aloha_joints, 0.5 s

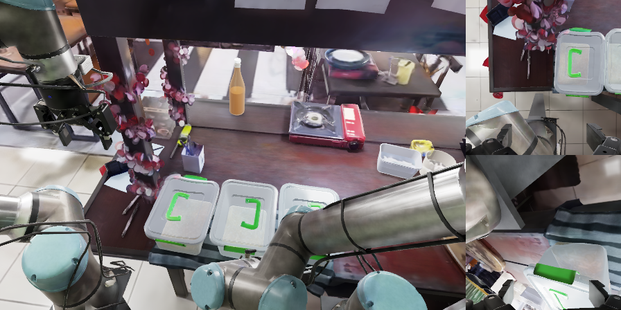R joints 158 -96 148 -112 -135 94, 120 -181 173, 51 -60 -62, 38 80 -46, 87. L joints 36 -139 112 -63 -90 -234, 186 303 465, -1 -1 -100, 0 -100 1, 87. Camera -252 -71 899, 72 10 -69, 13 -99 0
[0.625, -2.418, 1.955, -1.108, -1.574, -4.083, 1.00, 2.754, -1.674, 2.590, -1.959, -2.349, 1.645, 1.00]

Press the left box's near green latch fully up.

[0.625, -2.418, 1.955, -1.108, -1.574, -4.083, 1.00, 2.897, -1.490, 2.527, -2.443, -2.301, 1.521, 0.09]
